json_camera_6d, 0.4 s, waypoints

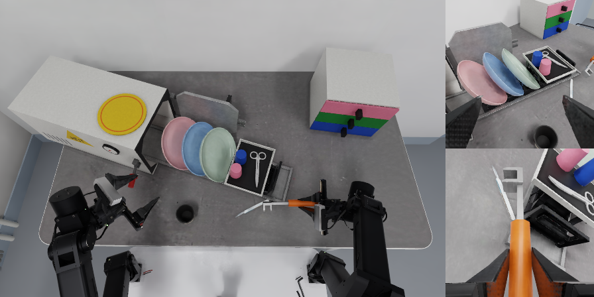R 261 181 878, -67 0 75, -5 -100 -4, 22. L -207 106 712, 65 -41 64, 70 65 -30, 85. Camera 982, 0 -42 -91
{"right": {"position": [0.261, 0.181, 0.878], "rotation": [-0.744, 0.059, -0.666, -0.046, -0.998, -0.038], "gripper": 0.022}, "left": {"position": [-0.207, 0.106, 0.712], "rotation": [0.292, -0.643, -0.708, 0.699, 0.649, -0.301], "gripper": 0.085}}

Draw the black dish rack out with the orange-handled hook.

{"right": {"position": [0.234, 0.223, 0.893], "rotation": [-0.685, -0.115, -0.720, -0.135, -0.951, 0.280], "gripper": 0.000}, "left": {"position": [-0.207, 0.106, 0.712], "rotation": [0.292, -0.642, -0.709, 0.699, 0.649, -0.300], "gripper": 0.086}}
